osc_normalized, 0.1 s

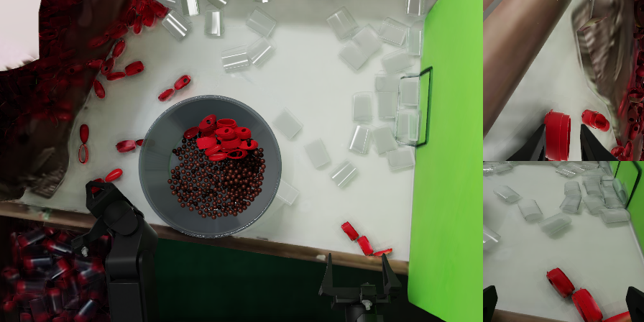R 438 -241 78, 92 -2 -38, -2 -100 2, 100. L 582 276 22, 51 61 -61, 53 33 78, 25. Camera 563 -22 1298, 6 0 -100, -2 -100 0

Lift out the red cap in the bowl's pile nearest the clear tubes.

[0.000, 0.000, 0.000, 0.000, 0.000, 0.000, -0.99, -0.009, -0.013, 0.000, 0.005, -0.005, -0.007, 0.42]
